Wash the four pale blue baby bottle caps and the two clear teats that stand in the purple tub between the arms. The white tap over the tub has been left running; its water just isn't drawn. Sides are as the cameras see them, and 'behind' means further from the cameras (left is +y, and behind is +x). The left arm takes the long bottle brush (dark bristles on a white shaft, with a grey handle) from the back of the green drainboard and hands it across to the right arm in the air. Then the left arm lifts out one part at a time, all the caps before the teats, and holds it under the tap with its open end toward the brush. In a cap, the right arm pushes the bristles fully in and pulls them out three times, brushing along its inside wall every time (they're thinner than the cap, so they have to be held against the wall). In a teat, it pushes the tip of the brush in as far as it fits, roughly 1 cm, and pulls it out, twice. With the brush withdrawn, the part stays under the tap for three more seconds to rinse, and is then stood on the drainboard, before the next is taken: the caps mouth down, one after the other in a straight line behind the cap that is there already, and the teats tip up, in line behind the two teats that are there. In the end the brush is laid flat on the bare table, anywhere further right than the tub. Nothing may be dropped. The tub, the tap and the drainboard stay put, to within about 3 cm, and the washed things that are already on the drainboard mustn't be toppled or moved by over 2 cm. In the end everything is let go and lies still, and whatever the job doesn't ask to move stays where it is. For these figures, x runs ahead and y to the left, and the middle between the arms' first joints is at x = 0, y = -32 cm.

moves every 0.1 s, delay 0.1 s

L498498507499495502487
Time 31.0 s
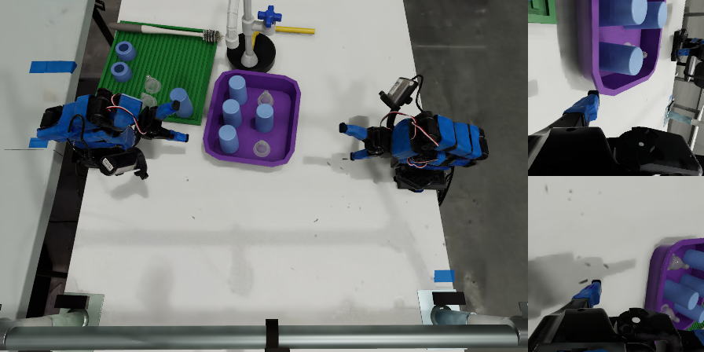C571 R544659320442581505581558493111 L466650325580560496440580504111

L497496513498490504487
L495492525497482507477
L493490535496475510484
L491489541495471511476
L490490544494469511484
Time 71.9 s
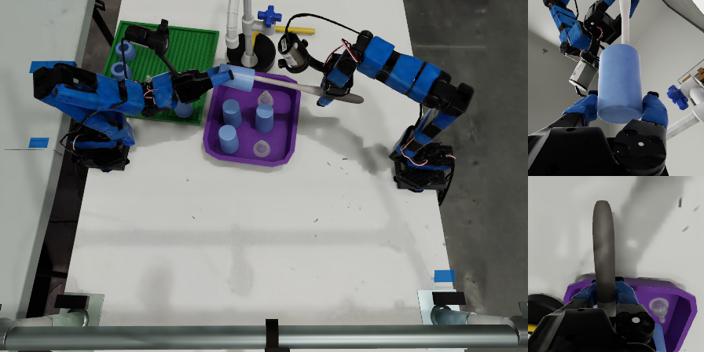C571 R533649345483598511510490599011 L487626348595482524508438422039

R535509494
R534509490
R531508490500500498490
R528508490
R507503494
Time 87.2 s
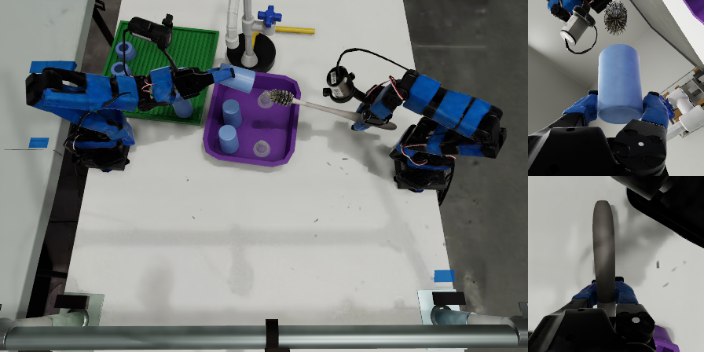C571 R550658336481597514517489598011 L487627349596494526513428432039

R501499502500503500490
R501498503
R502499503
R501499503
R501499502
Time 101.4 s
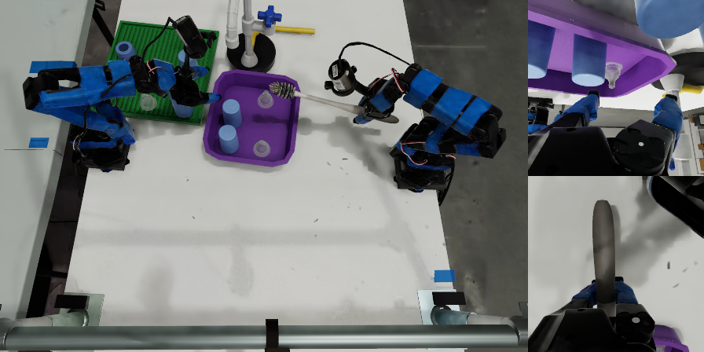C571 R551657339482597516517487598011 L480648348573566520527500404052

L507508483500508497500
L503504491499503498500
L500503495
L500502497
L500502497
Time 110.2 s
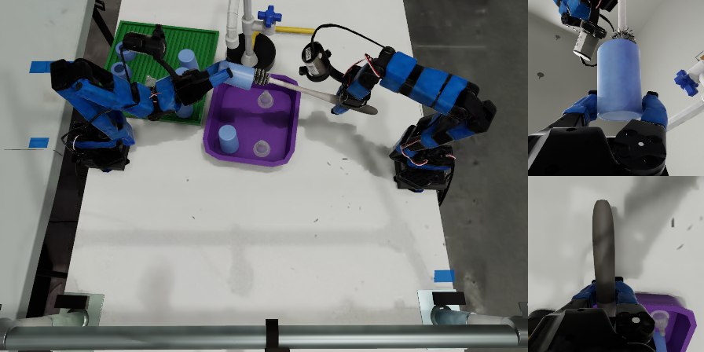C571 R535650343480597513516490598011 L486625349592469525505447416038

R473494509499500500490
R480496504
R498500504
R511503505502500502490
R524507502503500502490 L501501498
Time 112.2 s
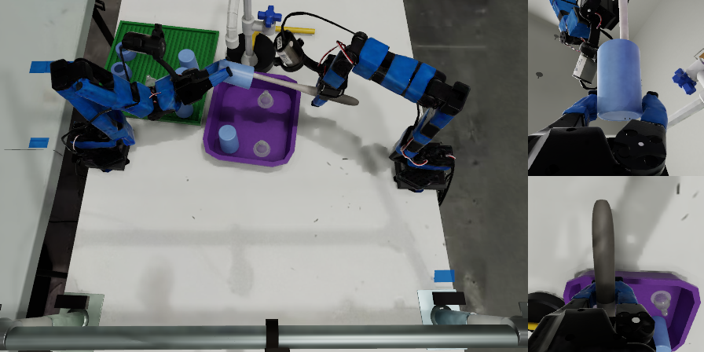C571 R527649345481598511516492598010 L486625350591469526506447416038

R524506502503500502490
R534509500503501501490
R537510493502502501490
R535510487
R529509488501500499490
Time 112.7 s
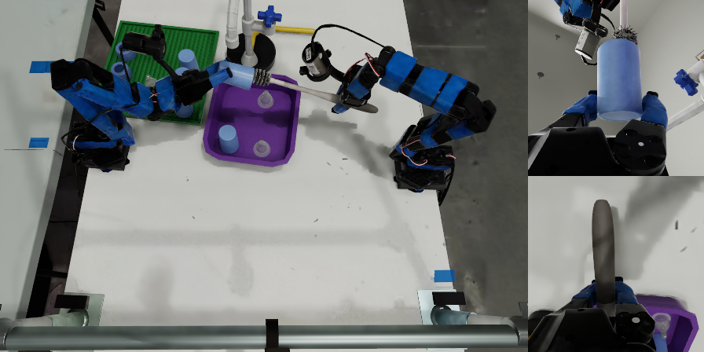C571 R542653341480597515518489598010 L486625349592469525505447416038

R524508491500499498490
R521507495501500498490
R518506497
R511504499
R505503500
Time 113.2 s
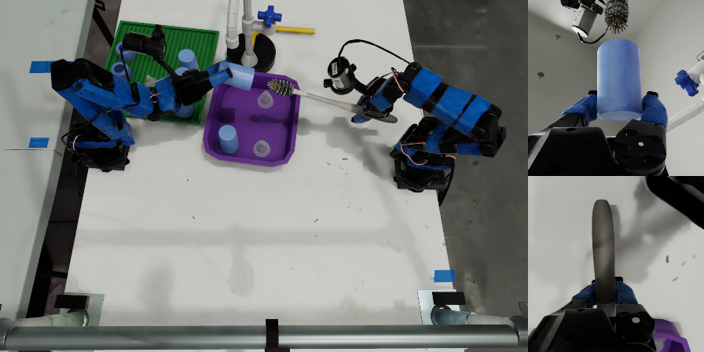C571 R550655339480597517518487597010 L486625349592469525505447416038

R503502500
R503502500
R503502499
R503502499
hold
hold
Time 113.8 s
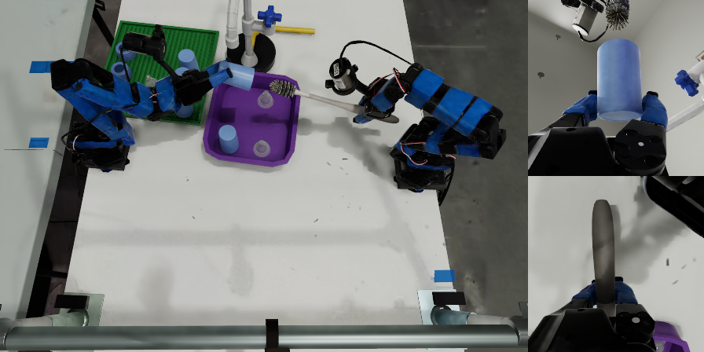C571 R551656339481597517518487598010 L486625349592469525505447416038

hold
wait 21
L497504508501496505490
L493507516503491509490
L491507525505487514490
L491509532505484518490
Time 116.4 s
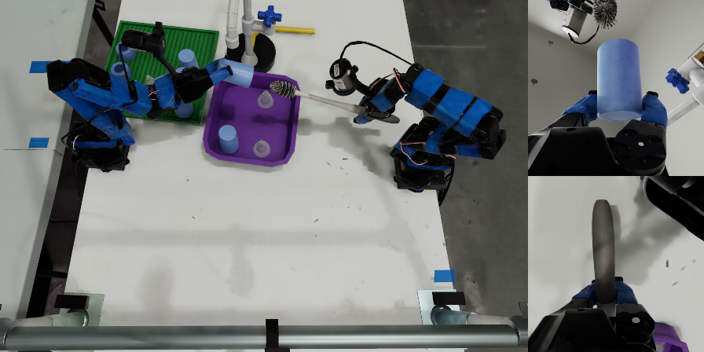C571 R551656339481597517517487598010 L486627353592476530514448416038

L487512537503483522490
L485514540502483526490
L483515541501484527490
L482518539499486528490
L481516537496488528490
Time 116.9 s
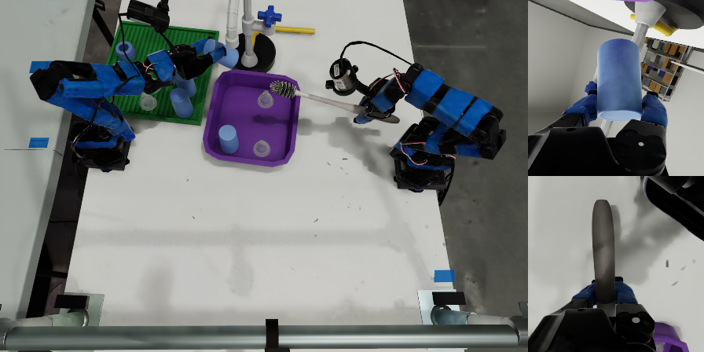C571 R551656339481597517517487598010 L479637372581519556559469425038

L480516536494489527490
L479515534492491525490
L478516531490493525490
L479516524489496522490
L480517517489497519490
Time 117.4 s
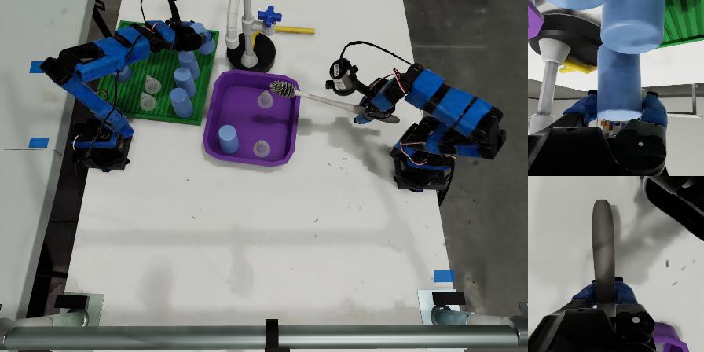C571 R551656339481597517517487598010 L469646389552561560579493439038

L484519505490499513490
L487521494491500509490
L493518495495500505490
L497516500499500502490
L498512501
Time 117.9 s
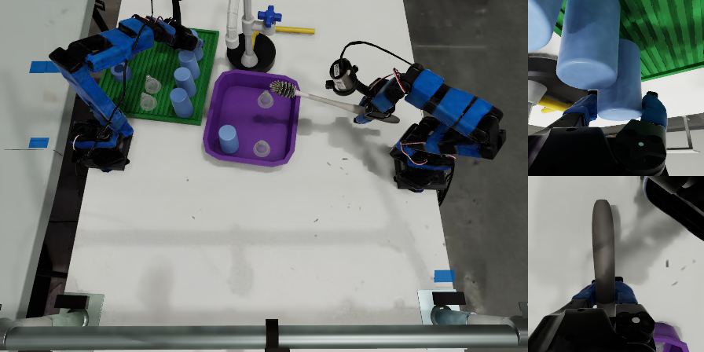C571 R551656339481597517517487598010 L464654391539576552580499441038

L497509500
L497506500500500501515
L498504499499500501515
L498502499500500501513
L498502499
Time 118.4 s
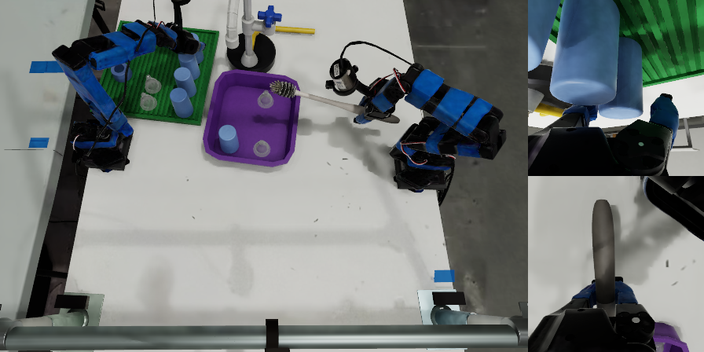C571 R551656339481597517517487598010 L464657391540575552581499441050

L498503499
L498502500
hold
hold
hold
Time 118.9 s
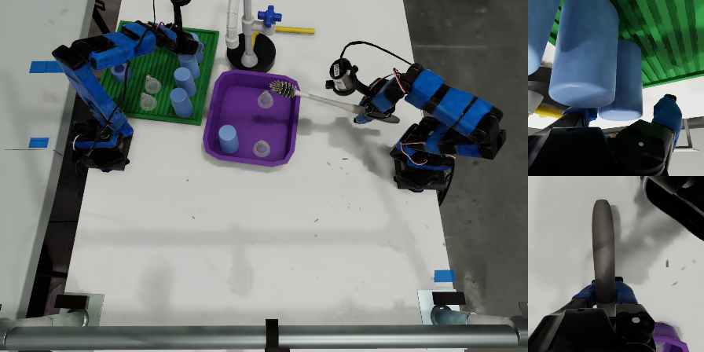C571 R551656339481597517517487598010 L463657391539576552581499441051

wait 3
L503493495500502500500
L506486489500505501500
L504478487501505500500
L500476487500503500500
L505480473499509501500
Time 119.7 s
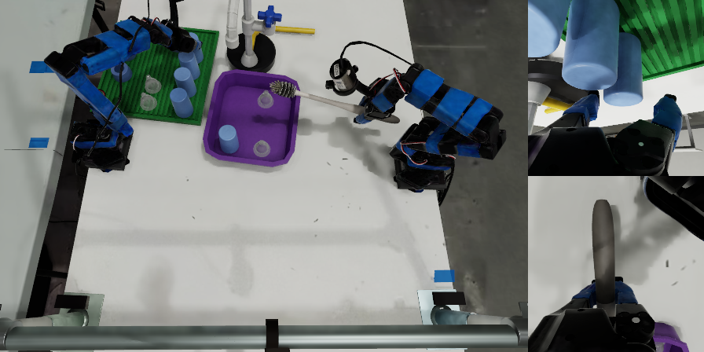C571 R551656339481597517517487598010 L462652388539576551579500439051

L512484459499515501500
L516491448499522501500
L517496442499526502500
L517500439499529503500
L517501440500530502500
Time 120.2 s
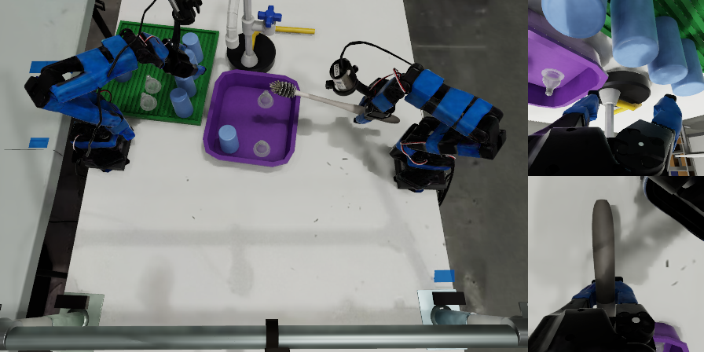C571 R551656339481597517517487598010 L469647364551579534555501416051

L518502441498530502500
L518502443498528503500
L517503450497524506500
L517504456498520508500
L514502469498513505500
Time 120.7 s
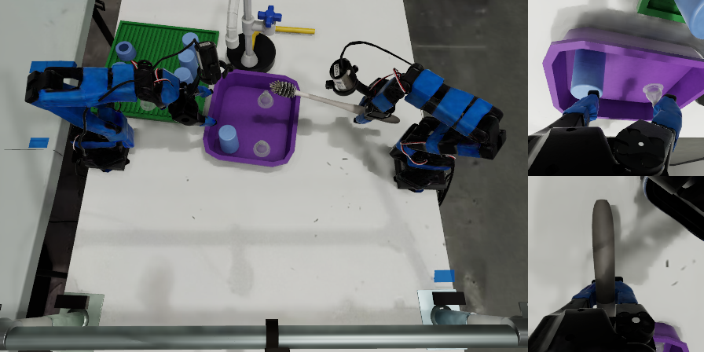C571 R551656339481597517517487598010 L478649336554584504507501400051

L509501479499508503500
L504500489499503501500
L501499495
L501498497
L501498497
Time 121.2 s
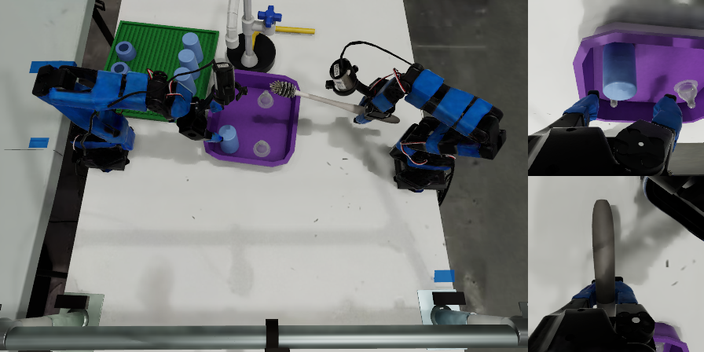C571 R551656339481597517517487598010 L481650329550586498497500400051

L501498497
L500499498
hold
hold
hold
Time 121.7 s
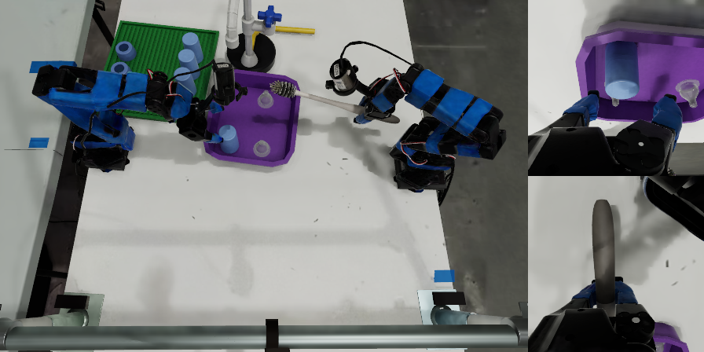C571 R551656339481597517517487598010 L481650328551586498497499400051

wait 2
L504508503500499500500
L507517507500497501500
L511519506500497500500
L513517502500499498500
L510514503
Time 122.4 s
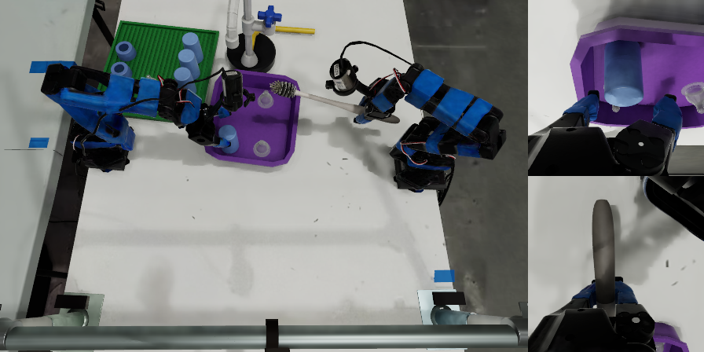C571 R551656339481597517517487598010 L486656328552585498497499400051

L505512503
L503505503500499500460
L502501503500499500460
L501500503500499499461
L500500503500499500463
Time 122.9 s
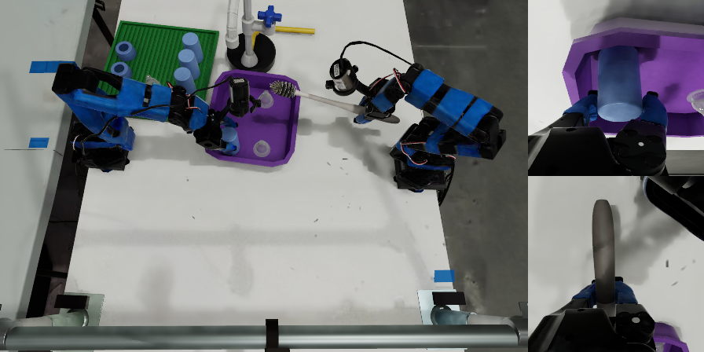C571 R551656339481597517517487598010 L487659328551586498497499400038

L500500503500499500463
L501500503500499499463
L500500502
hold
hold
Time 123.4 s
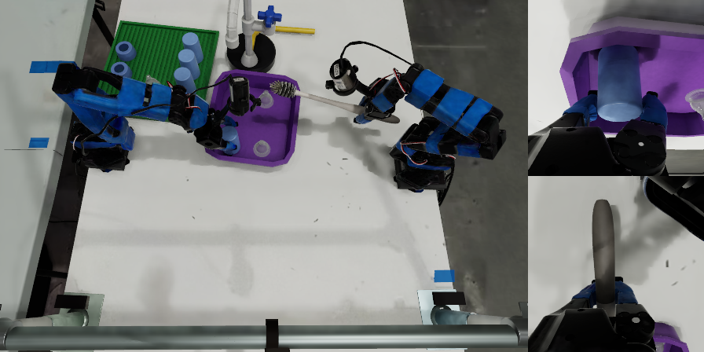C571 R551656339481597517517487598010 L487659328552585498498499400038

hold
L499495501500499497490
L498490501499499495490
L499485504498495489490
L501483507496491485490
L502480511493488479490
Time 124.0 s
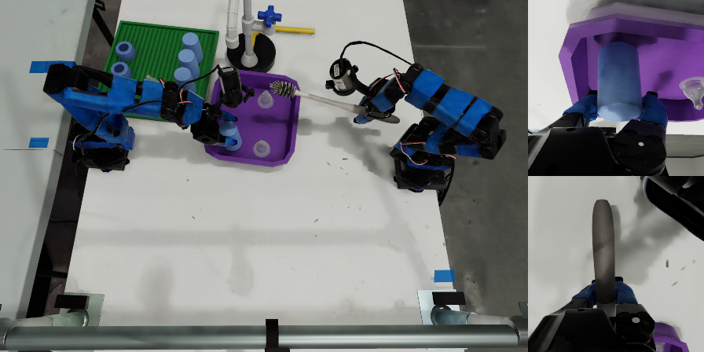C571 R551656339481597517517487598010 L488654330562578499502497400038

L502479513491485475490
L501479514490485473490
L500479515489486472490
L499479516489487473490
L498479515489488472490
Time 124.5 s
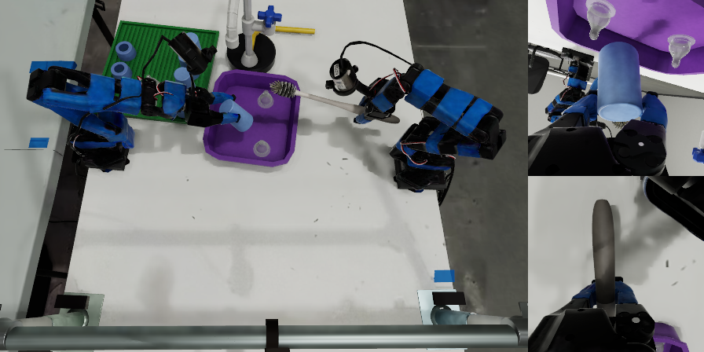C571 R551656339481597517517487598010 L489641338591540509521472406038

L497481515488489473490
L496483516488491475490
L496484514490493477490
L496486512491495479490
L497490508494497485490
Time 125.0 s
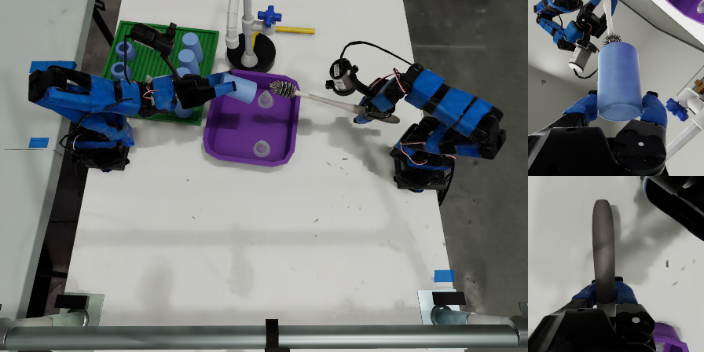C571 R551656339481597517517487598010 L487629346597493521514444419038

L498496505496498492490
L498499502498499496490
L499502500
L500503500
L500502500
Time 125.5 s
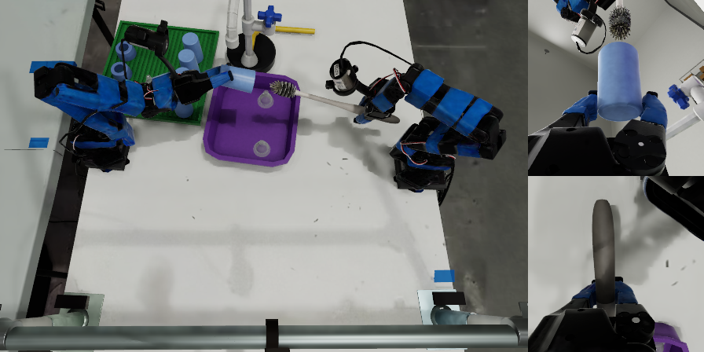C571 R551656339481597517517487598010 L487627348595482524508439421038

hold
hold
R495496500499498499491
R490491499498495497491
R482490501498496499491
R476494502499499502491
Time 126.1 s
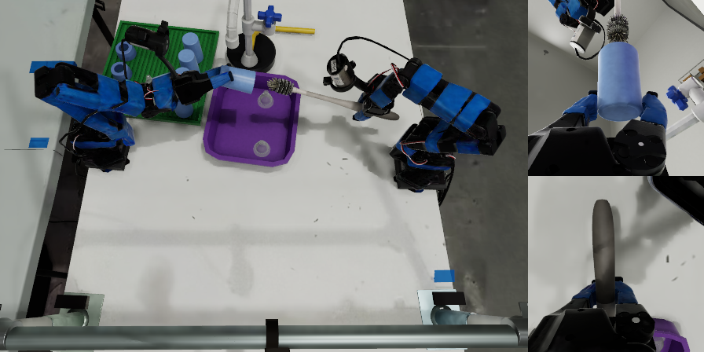C571 R548653340482597515515488598010 L487627348595482524508439422038

R473494503498500501491
R471493504497498499491
R470492509498498498491
R470492513
R472493509
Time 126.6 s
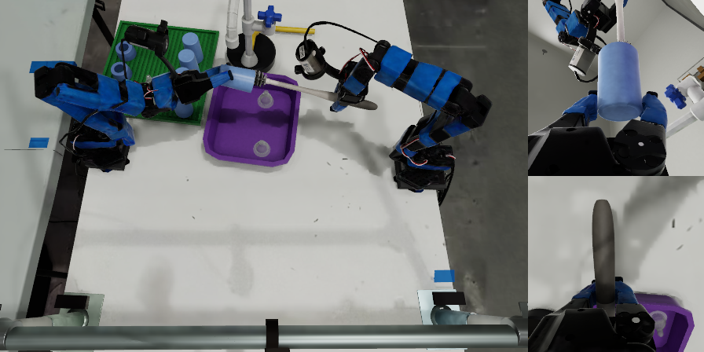C571 R534650344484598511513491599010 L486627349595482527510438422038

R474494503499500501491
R484497501
R494499500
R498499499
R497499499
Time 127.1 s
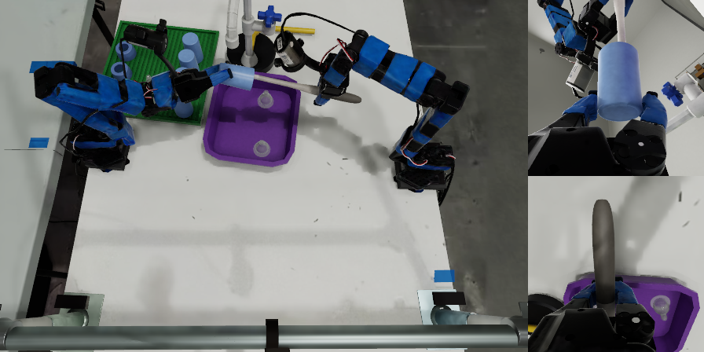C571 R529648345484598510512492599010 L486627349595482527510438422038

R497500499
R497499499
hold
hold
hold
hold
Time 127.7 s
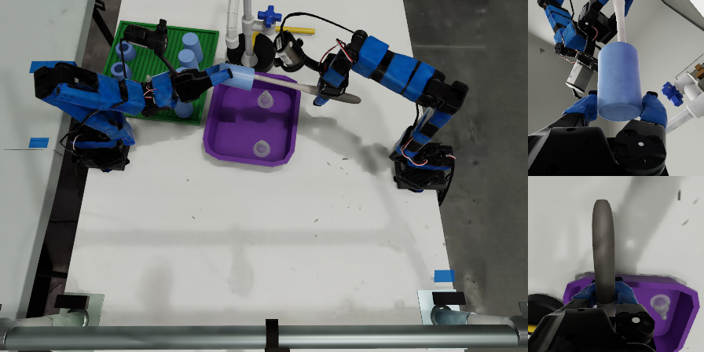C571 R528648345484598510513492599010 L486627349595482527510438422038

R505502505501499500491
R511503510503498501491
R523506507504499502491
R535507503503502501491
R538508495502503500491
R536509489502502501491
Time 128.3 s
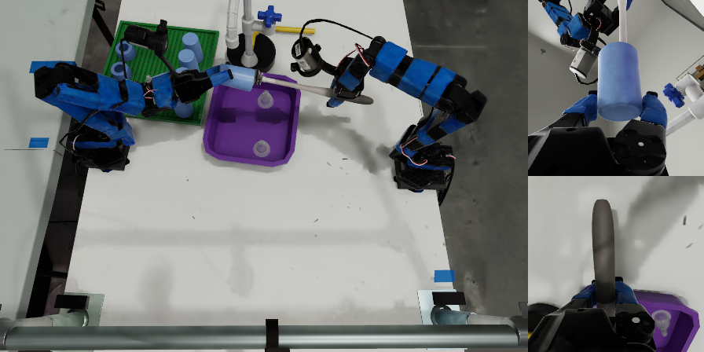C571 R539651345483598513512489599010 L486627349595482526510438422038

R529508491
R522506494502500500491
R504501497500500500491
R487497498497499499491
R476494503497499499491
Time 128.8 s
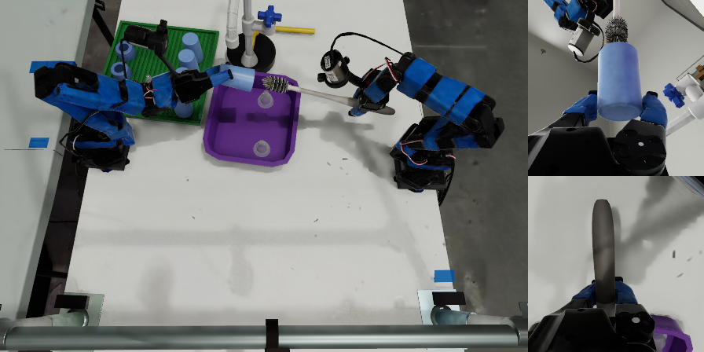C571 R546653342482597516515487598010 L486627349595482526510438422038

R471495505497497498491
R468494508498497498491
R465492510
R472494507499499500491
R479497504
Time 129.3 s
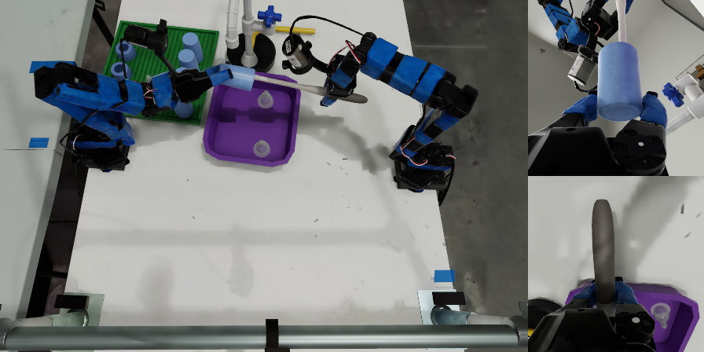C571 R531649346484598511510491599010 L486627349595482526510438422038

R498500504
R511502505502500502491
R525506502503500502491
R536507500503501501491
R537508495502502501491
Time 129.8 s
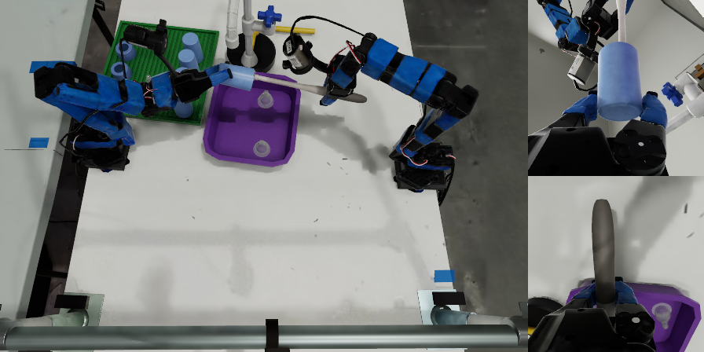C571 R534650346483598512510490599010 L486627349595483526510438422038

R535509489502502501491
R529508490
R522506494502500500491
R503501498500500500491
R487497498497499499491
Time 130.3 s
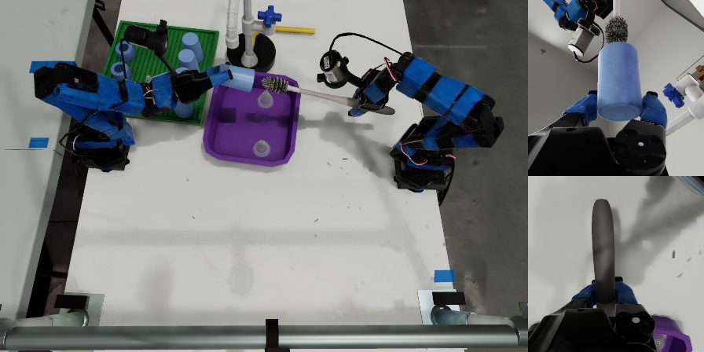C571 R547653342482597515513487598010 L486627349595483526510438422038

R476494503497499499491
R472495504497497498491
R468494507498497498491
R465492510
R472494508499499500491
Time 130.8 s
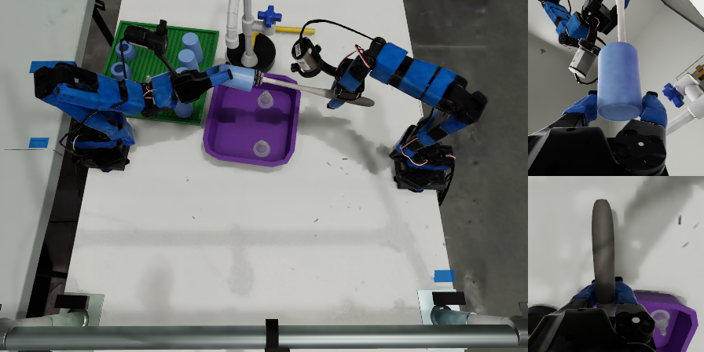C571 R534650345483598511511491599010 L486627349595483526510438422038

R479496504
R497500504
R512502505502500502491
R525506503503500502491
R535507501503502501491
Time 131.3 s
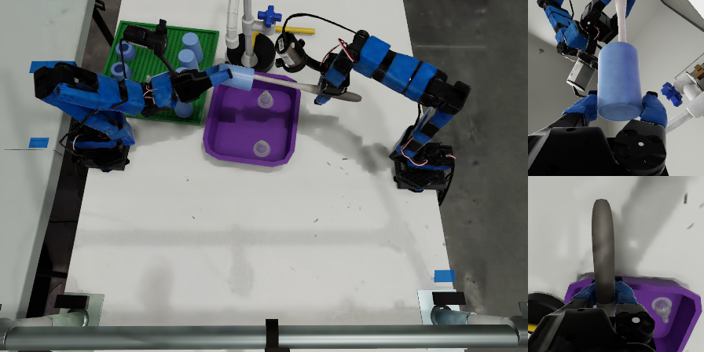C571 R530649346483598511510490599010 L486627349595483527511438422038

R537508494503502501491
R536509489
R529507491
R523506494502500500491
R520506496
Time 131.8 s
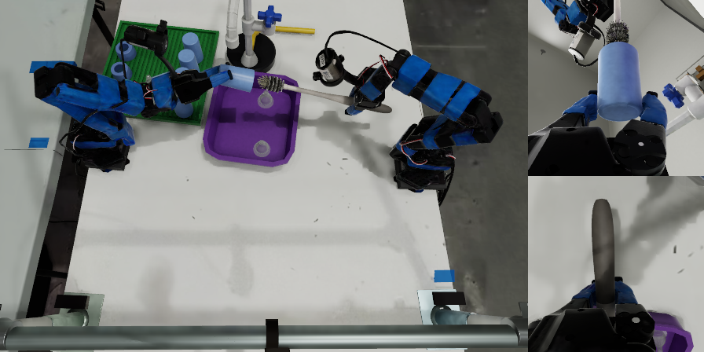C571 R547653342483597515513487598010 L486627349595483526510438422038

R519506497501500498491
R512504498
R505502500
R504502499
R503502499
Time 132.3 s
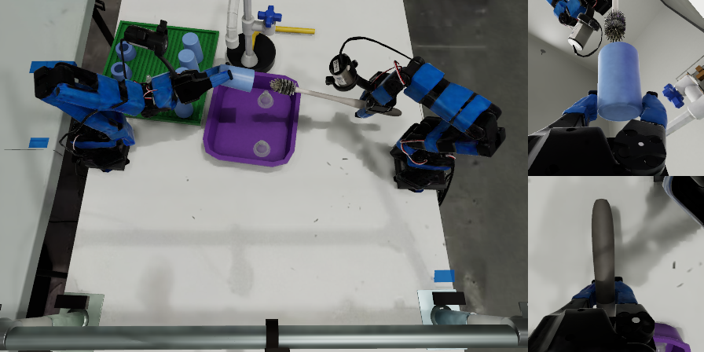C571 R551654341482597517514485598010 L486627349595483526510438422038

R503502499
R503502500
R502501500
hold
hold
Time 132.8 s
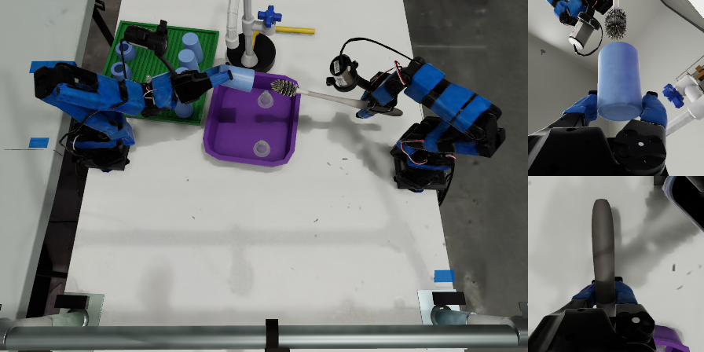C571 R552655341483597517513485598010 L486627349595483526510438422038

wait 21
L498498509502496502490
L497496518505492504490
L494499528506487510490
L492504536506485517490
L489510541503484523490
L488514544502484526490
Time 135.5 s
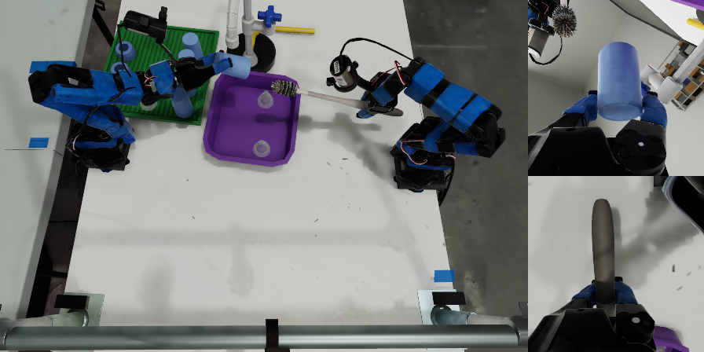C571 R552655341483597517513485598010 L484631361591505542538447424038

L487511544501486525490
L486511543499487525490
L487508541498490523490
L487508540496491522490
L487509538495493520490
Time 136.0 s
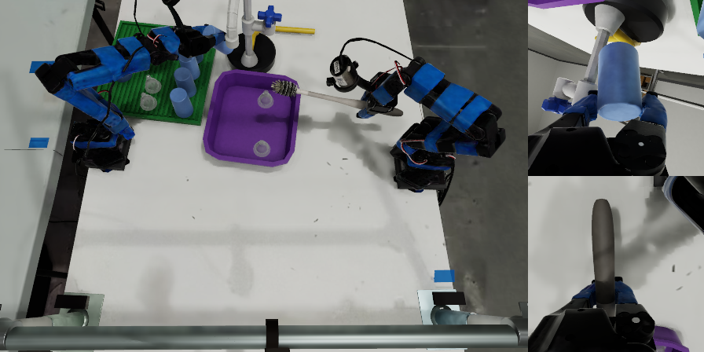C571 R552655341483597517513485598010 L478638382568544559573472437038

L487509535495495519490
L487509531494497518490
L486510529494497516490
L485511526493498515490
L484513522492499514490
